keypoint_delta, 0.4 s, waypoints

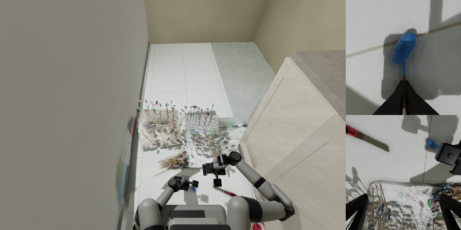R 236 1070 394, -1 100 -1, -100 -1 -2, 89. L 90 1312 380, 35 93 -9, -26 0 -96, 3. Camera 1329, -1 77 64, 100 2 0

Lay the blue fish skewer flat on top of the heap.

L485456510504499508500499500
